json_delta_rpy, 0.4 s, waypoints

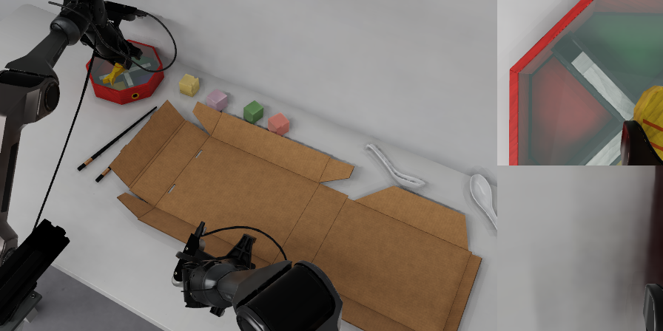R 223 -68 36, 57 -2 -82, 82 -2 57, 7. L 560 432 59, 34 2 -94, 9 -100 1, 24. Camera -201 -297 984, 54 28 -79, 46 -89 0

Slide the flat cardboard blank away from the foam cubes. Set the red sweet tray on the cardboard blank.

{"right": {"position": {"x": -18.9, "y": -31.0, "z": 9.0}, "rotation": {"roll": -0.6, "pitch": -0.1, "yaw": 3.1}, "grip": 0.00}, "left": {"position": {"x": -0.6, "y": 1.5, "z": 27.3}, "rotation": {"roll": 0.4, "pitch": 0.2, "yaw": 0.0}, "grip": 0.09}}
